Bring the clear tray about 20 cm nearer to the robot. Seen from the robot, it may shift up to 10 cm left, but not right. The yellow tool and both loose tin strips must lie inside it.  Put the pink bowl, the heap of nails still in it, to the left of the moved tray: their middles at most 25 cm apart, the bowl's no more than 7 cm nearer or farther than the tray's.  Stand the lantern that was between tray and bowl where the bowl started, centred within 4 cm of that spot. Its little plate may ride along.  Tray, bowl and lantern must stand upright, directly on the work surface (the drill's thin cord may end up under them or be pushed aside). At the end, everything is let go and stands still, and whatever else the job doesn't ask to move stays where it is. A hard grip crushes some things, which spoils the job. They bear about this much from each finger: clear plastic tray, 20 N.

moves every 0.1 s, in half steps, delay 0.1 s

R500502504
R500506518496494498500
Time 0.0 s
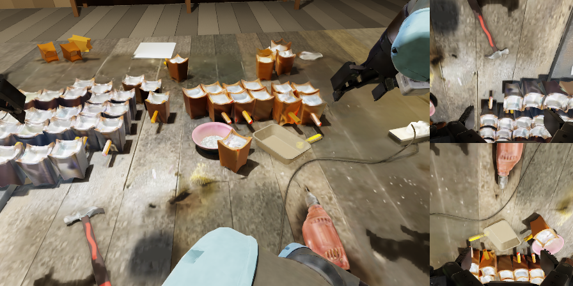C539 R579577387493588547401498489088 L399576364495589545401501488088

R499512540493488495500
R496520566489482491500
R487532591487478488500
R473548614484472484500
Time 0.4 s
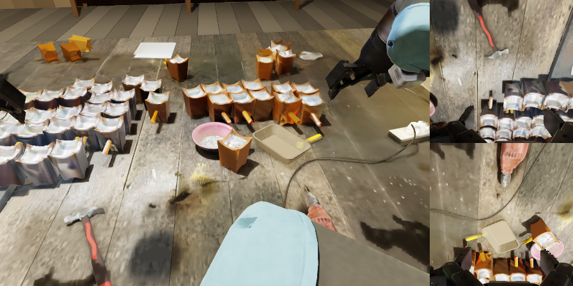C539 R578580395493590542402501481088 L399576364495589545401501488088

R452566633482468482500
R426584648482464478500
R395606655485462476500
R363626653487460474500
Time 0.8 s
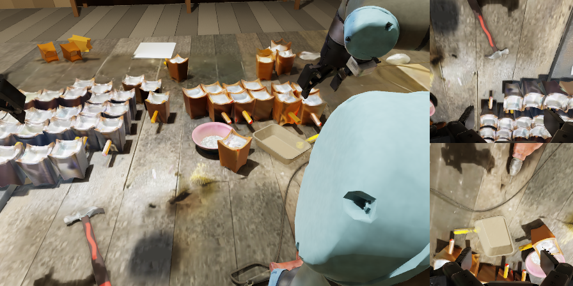C539 R568592420497595531409510460088 L399576364495589545401501488088

R335644642489460473500
R310656625491462473500
R295664599495462473500
R288668572497464473500
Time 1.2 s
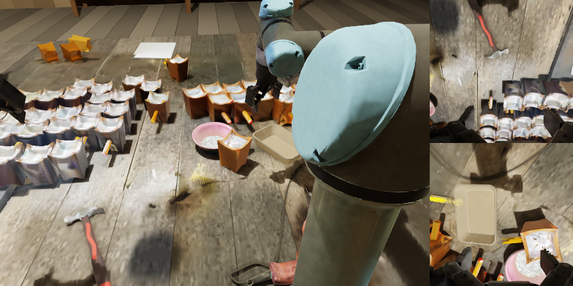C539 R538619445507597525424521438088 L399576364495589545401501488088

R298662543499466476500
R314648521501472478500
R345626502502476482500
R382596494504482486500
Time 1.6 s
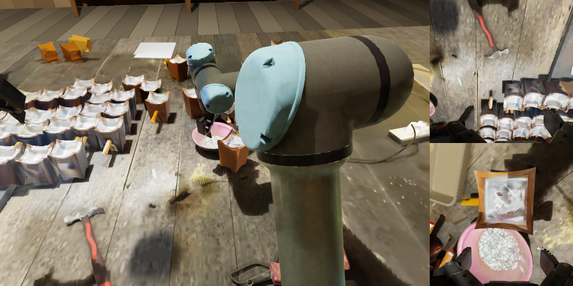C539 R502647452516595526442531424088 L399576364495589545401501488088

R428560494501488492500
R468526496
R492508501
hold
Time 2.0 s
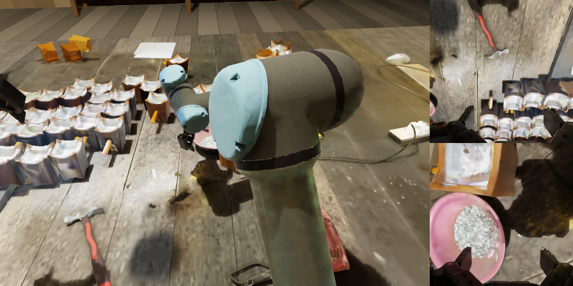C539 R490658451518594528449534421088 L399576364495589545401501488088

hold
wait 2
R504508504500500500479
R507514507500500500479
R509520511500500500463
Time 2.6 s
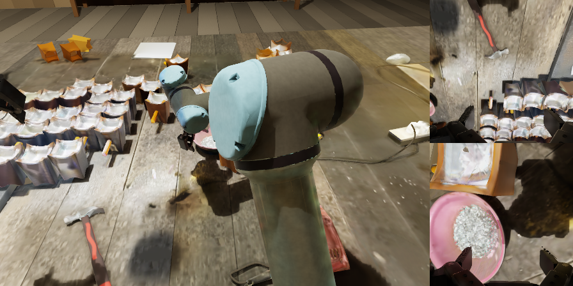C539 R490658452519594528449534421079 L399576364495589545401501488088

R509524509500500500479
R509524509500500500475
R509524509500502500490
R507524507500502500491
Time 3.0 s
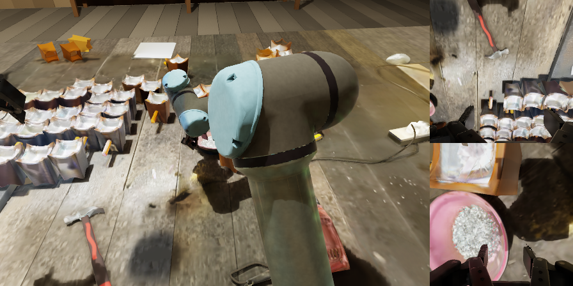C539 R491663454519594529449534421041 L399576364495589545401501488088

R507526507
R507522507500500500495
R507524507
R505522507500500500489
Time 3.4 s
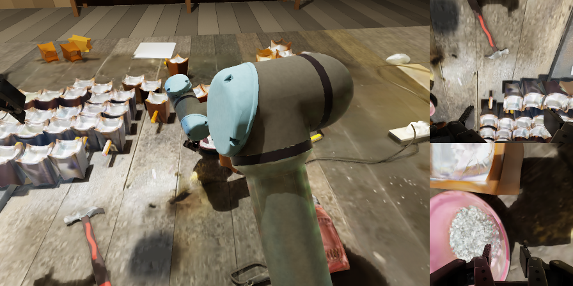C539 R492666455519594529449534421038 L399576364495589545401501488088

R503522506500500500492
R504514504500500500465
R502506500500500500471
R502498500500500500472
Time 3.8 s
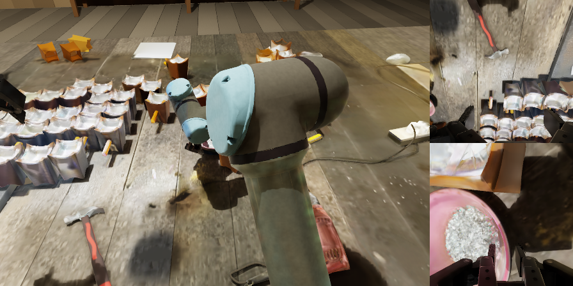C539 R493669456519594529449534421017 L399576364495589545401501488088

R500498500500500500483
R500496500
R500496500
R498488502
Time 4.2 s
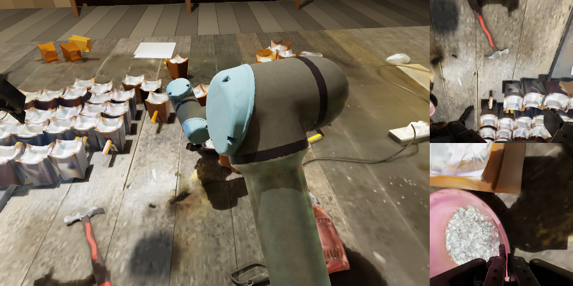C539 R493669456519594528449534421003 L399576364495589545401501488088

R493480505
R485478510
R478484514
R476490513
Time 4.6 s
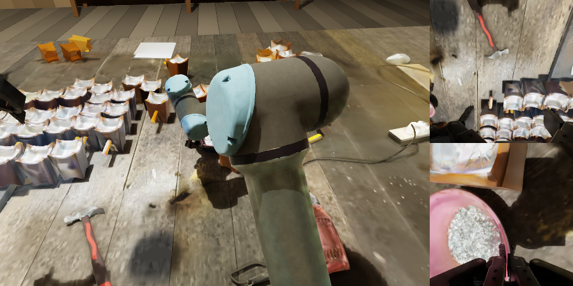C539 R492666457519594529449534421003 L399576364495589545401501488088

R481494512
R487496509
R487496509
R485496508
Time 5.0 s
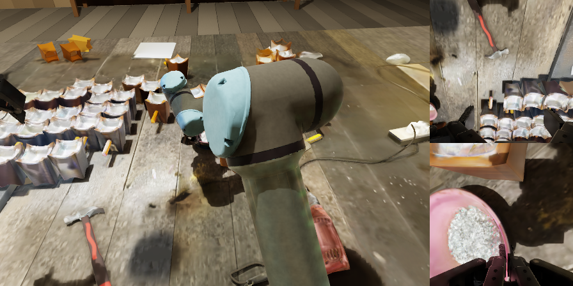C539 R488665459519594529449534421003 L399576364495589545401501488088

R485494508
R487496507
R487498507
R487498509
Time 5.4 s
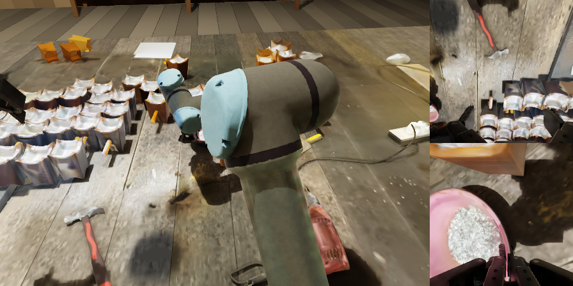C539 R486664460519594529449534421004 L399576364495589545401501488088

R489498507
R491498505
R489498505
R491498505
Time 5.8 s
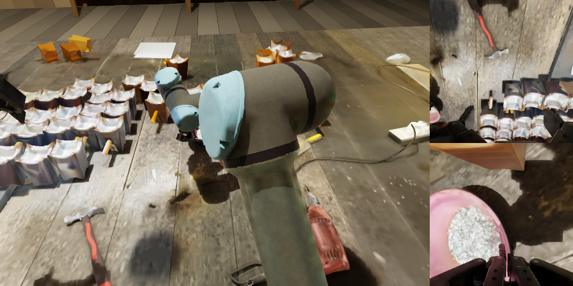C539 R484663462519594529449534421004 L399576364495589545401501488088

R491498505
R494500503
R494500503
R494500501
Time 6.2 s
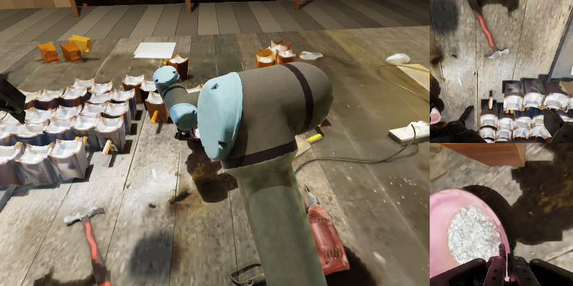C539 R483663462519594529449534421004 L399576364495589545401501488088

R494500503
R494500503
R496500504
R496500502
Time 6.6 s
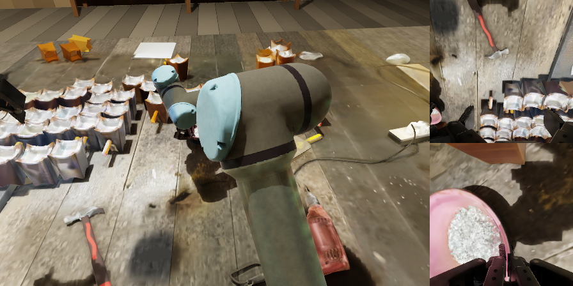C539 R482662463519594529449534421004 L399576364495589545401501488088

R496500502
R494500501
R494500503
R494500503
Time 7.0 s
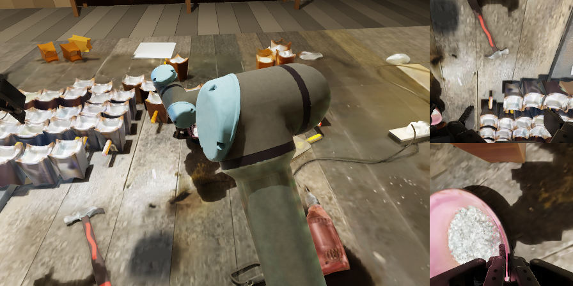C539 R481662463519594529449534421003 L399576364495589545401501488088

R496500504
R496500502
hold
hold
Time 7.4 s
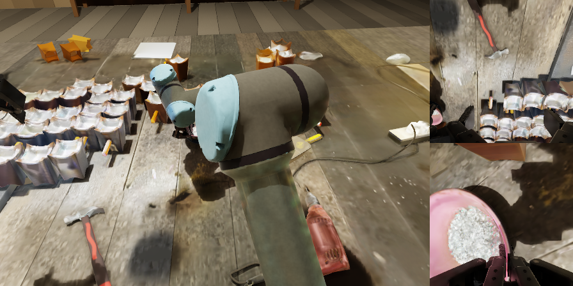C539 R481662464519594529449534421003 L399576364495589545401501488088

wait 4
R488500479
R465500423
R441502348
R433500293
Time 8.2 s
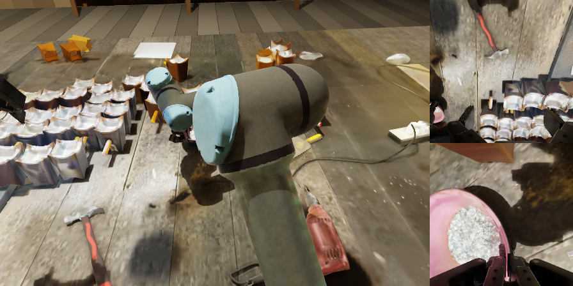C539 R477663455519594528449534421003 L399576364495589545401501488088

R446504274
R465504297
R484502359
R495498437
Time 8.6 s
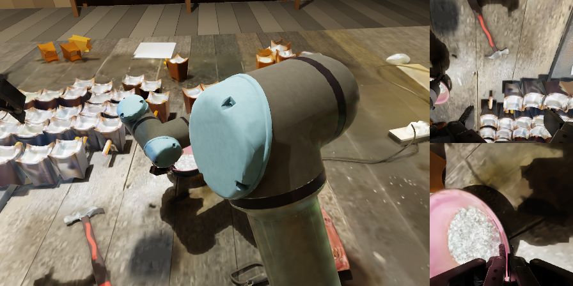C539 R468664418519594528449534421003 L399576364495589545401501488088

R500496484
hold
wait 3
R514498487
R549498455
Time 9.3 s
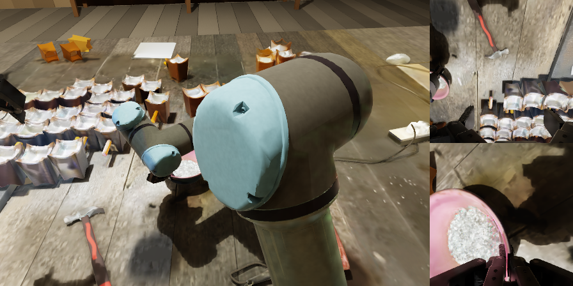C539 R468664412519594529449534421003 L399576364495589545401501488088

R591500414
R618502387
R612504386
R582506415
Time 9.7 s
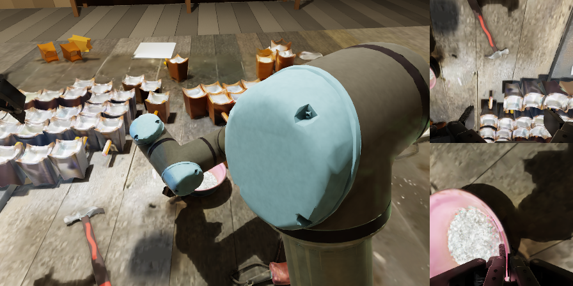C539 R486664394519594529449534421003 L399576364495589545401501488088

R539502460
R509502491
hold
hold
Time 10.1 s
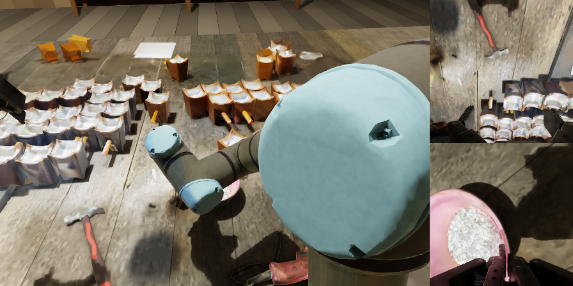C539 R491664389519594529449534421003 L399576364495589545401501488088

hold
R500512500
R500522500
R502526500
R502522500
R502512500
